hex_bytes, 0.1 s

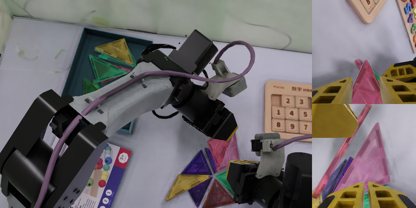R 159 778 163, -43 66 62, 89 42 16, 4. L 137 754 231, 67 69 -29, 44 -68 -59, 29. Camera 817, 0 94 35, 100 0 0

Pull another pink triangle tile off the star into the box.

7F77FF80B800800800F4E800800800800800800DDF
